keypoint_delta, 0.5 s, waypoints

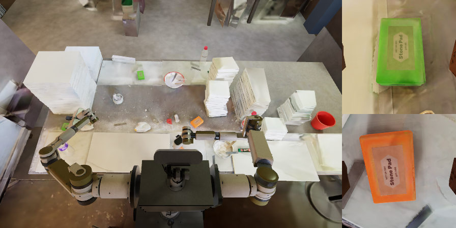R 108 1285 510, -4 100 4, 78 0 63, 84. L -743 1286 681, -70 71 6, 9 1 100, 84. Camera 1368, 2 85 52, 100 -3 0

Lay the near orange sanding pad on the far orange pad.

R500555487508500481504501499 L502500500502501501501501502
